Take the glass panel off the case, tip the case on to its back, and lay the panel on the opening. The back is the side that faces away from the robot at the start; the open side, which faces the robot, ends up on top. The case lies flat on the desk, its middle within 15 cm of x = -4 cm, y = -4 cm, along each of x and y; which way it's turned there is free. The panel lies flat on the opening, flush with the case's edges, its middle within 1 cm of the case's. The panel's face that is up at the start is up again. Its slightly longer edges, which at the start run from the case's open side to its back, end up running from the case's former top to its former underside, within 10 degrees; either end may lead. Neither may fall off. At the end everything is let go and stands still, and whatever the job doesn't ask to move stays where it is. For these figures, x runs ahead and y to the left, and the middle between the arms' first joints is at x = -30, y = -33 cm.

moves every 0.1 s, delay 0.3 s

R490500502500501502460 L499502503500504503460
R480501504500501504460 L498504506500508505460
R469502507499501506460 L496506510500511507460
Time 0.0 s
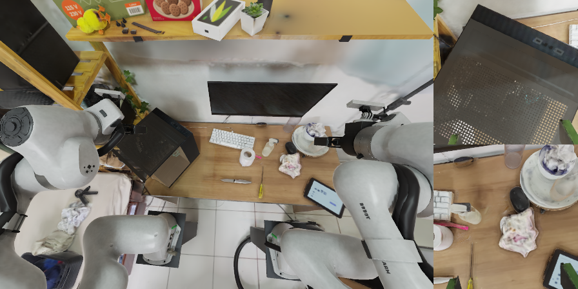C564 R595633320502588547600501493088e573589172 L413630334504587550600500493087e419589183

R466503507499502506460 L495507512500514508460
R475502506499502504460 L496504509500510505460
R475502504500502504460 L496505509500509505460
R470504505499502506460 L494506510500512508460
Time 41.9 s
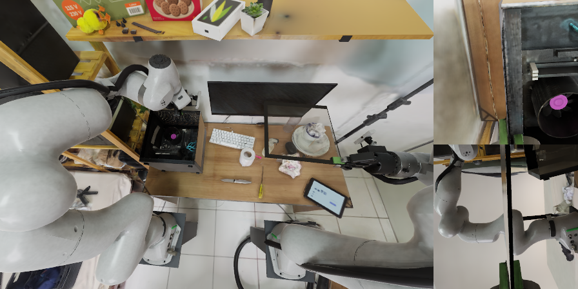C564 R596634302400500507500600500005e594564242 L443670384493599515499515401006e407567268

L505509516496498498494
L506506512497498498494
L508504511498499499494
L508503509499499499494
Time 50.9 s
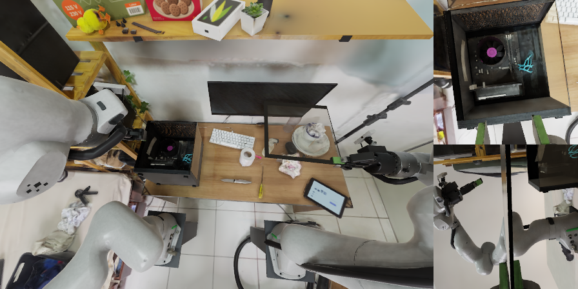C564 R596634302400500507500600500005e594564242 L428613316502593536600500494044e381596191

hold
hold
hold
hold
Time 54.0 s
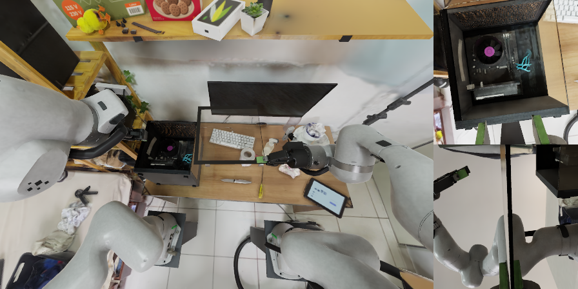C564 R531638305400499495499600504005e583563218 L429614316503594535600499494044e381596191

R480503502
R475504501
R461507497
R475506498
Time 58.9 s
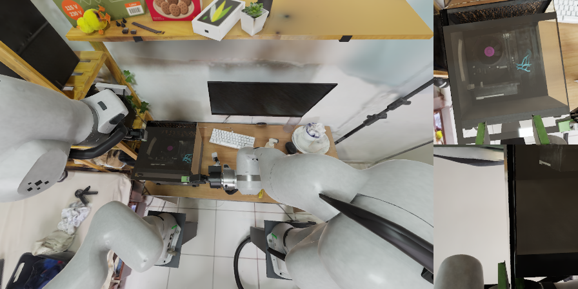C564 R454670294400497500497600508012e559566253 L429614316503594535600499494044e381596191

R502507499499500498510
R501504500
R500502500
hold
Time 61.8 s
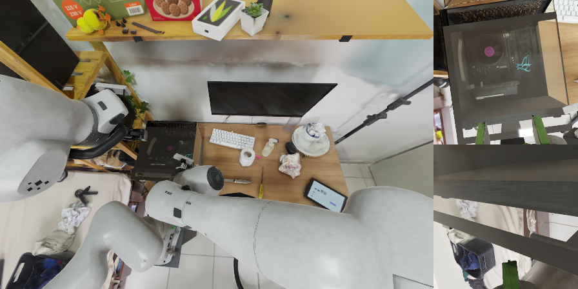C564 R432672284431572504572570497000e556564239 L429614316503594535600499494044e381596191

R493502499499500497500
R494502498
R493502498500500497500
R493502500
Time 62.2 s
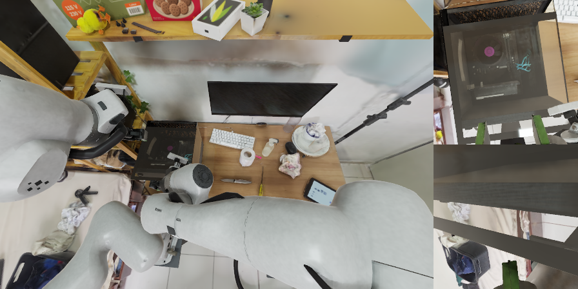C564 R428673285435576504576565496000e553565242 L429614316503594535600499494044e381596191

R496502499
R499502498
R500501498
R500500498
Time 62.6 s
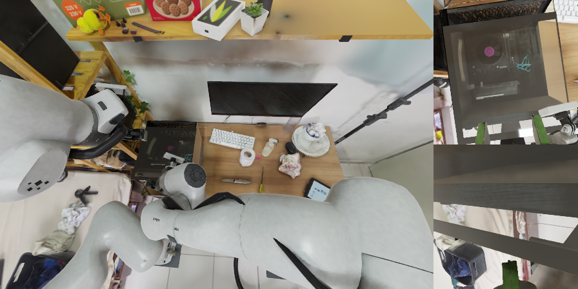C564 R425673285437578504578563496000e551566243 L429614316503594535600499494044e381596191

R500500498
R500500497
R500501498
hold
hold
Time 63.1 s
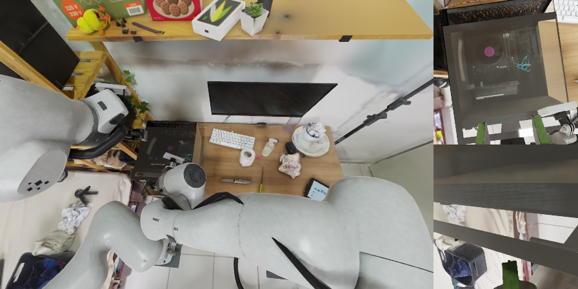C564 R425674285437578504578563496000e551566243 L429614316503594535600499494044e381596191

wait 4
R501500508
R501500516
R501500522
R499500519
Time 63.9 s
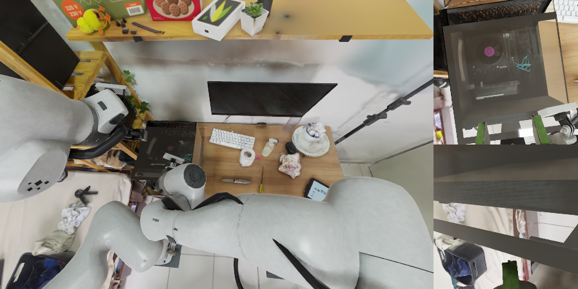C564 R425674285437578504578563496000e551566243 L429614316503594535600499494044e381596191

R499500511
R500500509
R500499510
R501499512
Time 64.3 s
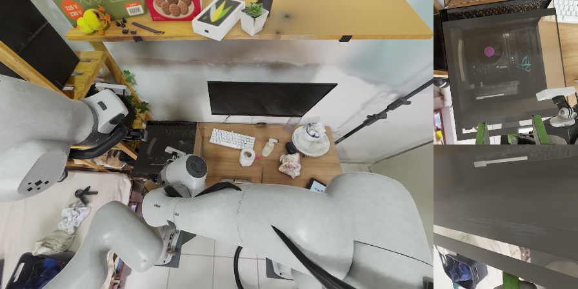C564 R426674292437578504578563496000e550567246 L429614316503594535600499494044e381596191

R500500509
R500500506
R499500507
R500500508
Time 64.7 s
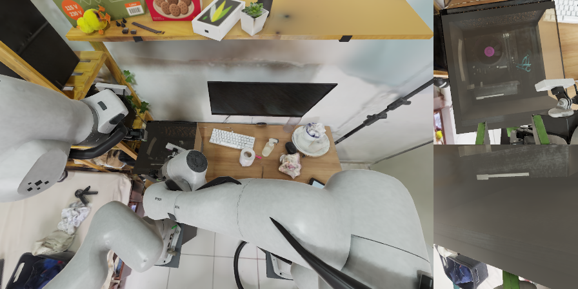C564 R426674296437578504578563496000e550567247 L429614316503594535600499494044e381596191

R500500507
R500500506
R500499504
R500499504
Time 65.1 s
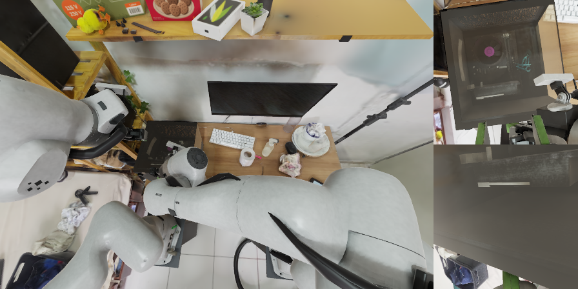C564 R426674298437578504578563496000e550567248 L429614316503594535600499494044e381596191

R500499504
R500499504
R500499504
R500499504
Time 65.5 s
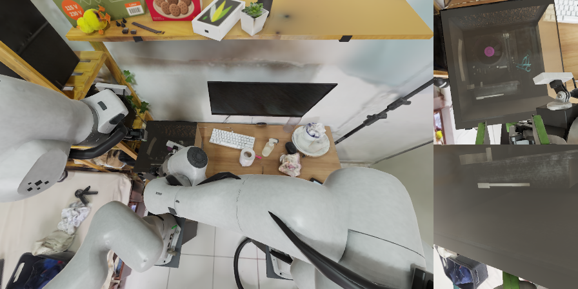C564 R426674298437578503578563496000e551567247 L429614316503594535600499494044e381596191

R500499504
R500499504
R502495499
R504490493
R514479490500501499540
R522474488499500499540
R531471493499500499540
R535471498499500500531
R538473501500500499523
R539474502500500499514
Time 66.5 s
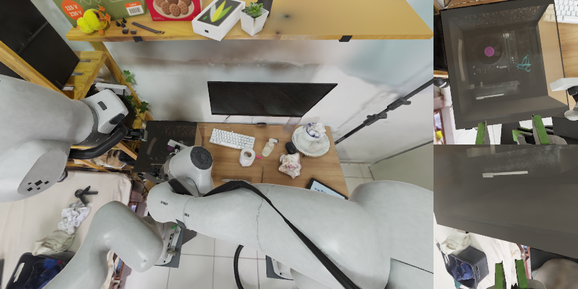C564 R432665295437578504578563496017e558564240 L429614316503594535600499494044e381596191

R535481503499500499505
R528487503
R520491503
R516492502
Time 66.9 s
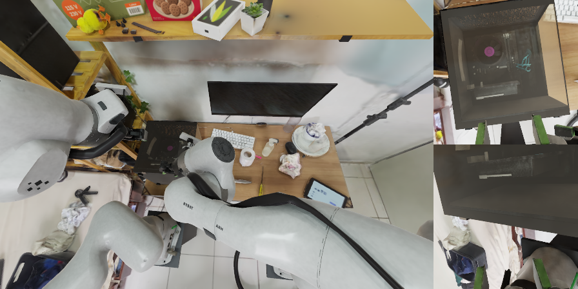C564 R447653297437578504578563496045e571562228 L429614316503594535600499494044e381596191

R514494500
R513496500
R510497500
R508497501
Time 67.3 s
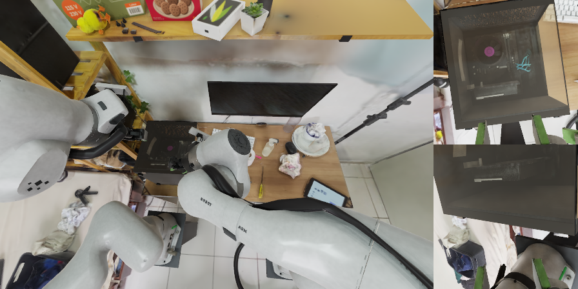C564 R455649299437578504578563495044e577562223 L429614316503594535600499494044e381596191

R507498500
R508498500
R508498500
R507498499
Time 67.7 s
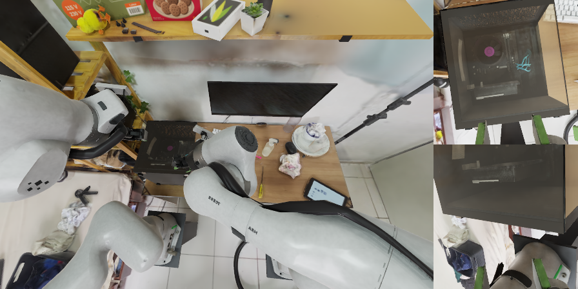C564 R458647300437578504578563495044e580563220 L429614316503594535600499494044e381596191

R504500499
R502500498
hold
hold
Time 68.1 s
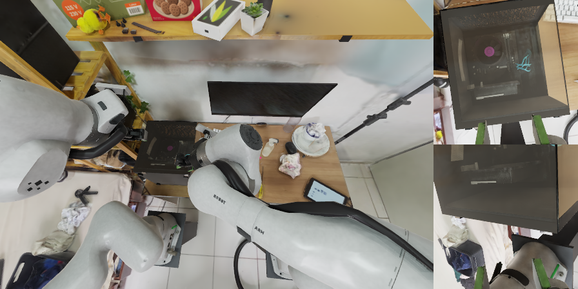C564 R461646300437578504578563495044e581563219 L429614316503594535600499494044e381596191

hold
hold
hold
hold
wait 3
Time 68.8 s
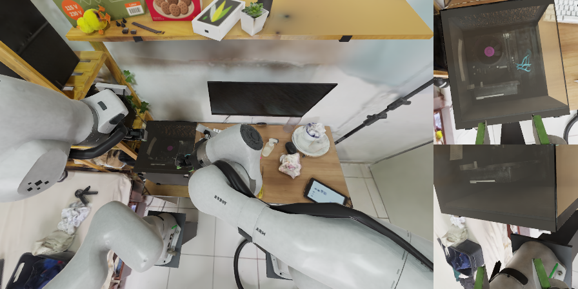C564 R461646300438578504578562496044e581563218 L429614316503594535600499494044e381596191

hold
hold
hold
hold
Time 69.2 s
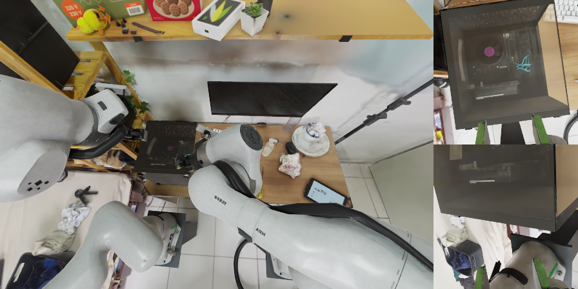C564 R461646300438578504578562495044e581563218 L429614316503594535600499494044e381596191

hold
hold
hold
hold
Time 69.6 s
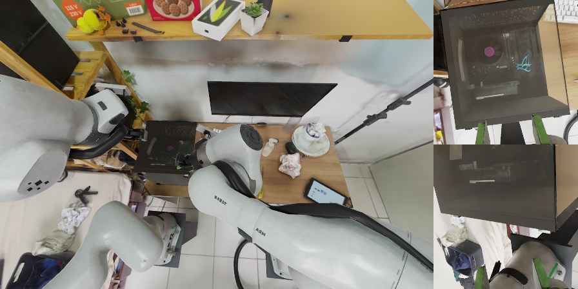C564 R461646300438578504578562495044e581563218 L429614316503594535600499494044e381596191

hold
hold
hold
hold
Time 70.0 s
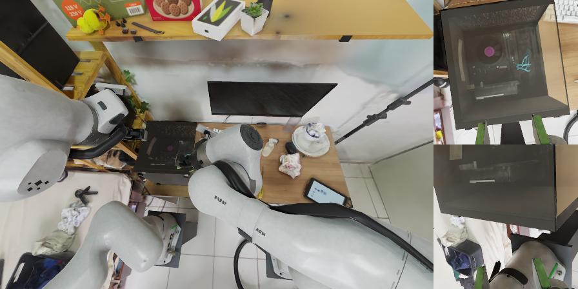C564 R461646300438578504578562495044e581563218 L429614316503594535600499494044e381596191

done
